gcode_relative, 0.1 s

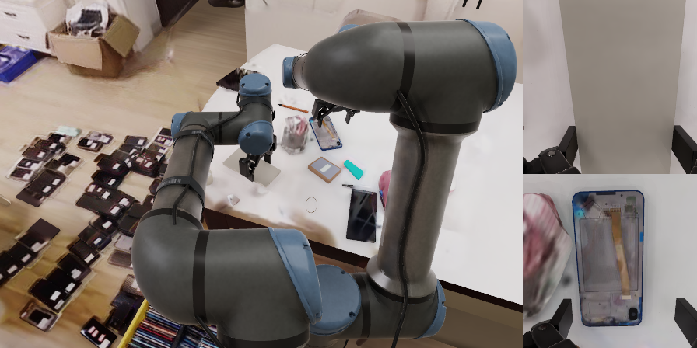R 213 -815 62, 0 1 -100, -75 -66 0, 88. L 331 -545 30, -2 1 -100, -10 -99 -1, 80. Camera -10 -6 818, 33 -53 -78, -85 -52 -1

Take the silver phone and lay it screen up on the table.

T2 G91 G1 X0.0 Y-0.1 Z-4.7 A0.0 B0.0 C0.0 S40.3
